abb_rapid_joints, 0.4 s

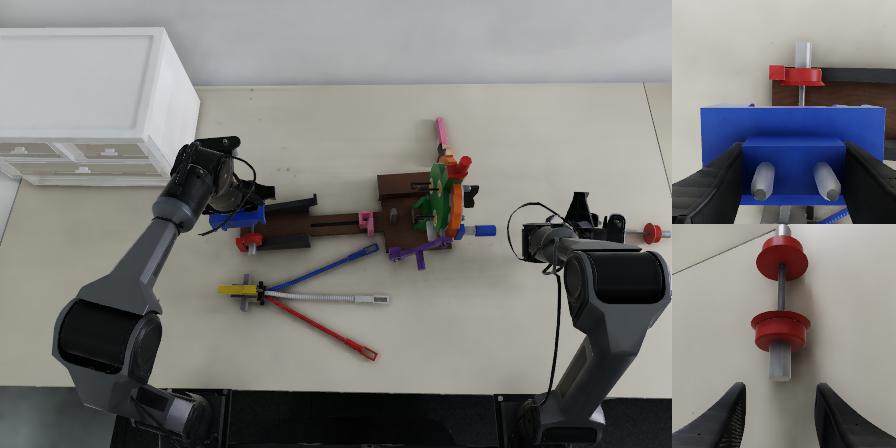R joints 1 114 -44 89 -45 3, 345 -453 49, 31 -71 -63, -88 3 -47, 36. L joints -14 97 -74 5 60 -20, 357 230 161, 20 5 -98, 9 -100 -3, 48. Camera -11 4 989, 37 5 -93, 2 -100 -4
T_ROB_R: MoveAbsJ [0.8,114.1,-44.0,89.5,-44.7,3.5], vmax, fine, tool0;
T_ROB_R: g_MoveTo 35.7;
T_ROB_L: MoveAbsJ [-13.8,97.4,-73.6,5.3,59.9,-19.7], vmax, fine, tool0;
T_ROB_L: g_MoveTo 48.0;

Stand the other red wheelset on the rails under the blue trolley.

T_ROB_R: g_MoveTo 36.6;
T_ROB_L: MoveAbsJ [-14.7,97.3,-75.6,4.5,59.3,-18.8], vmax, fine, tool0;
T_ROB_L: g_MoveTo 4.4;
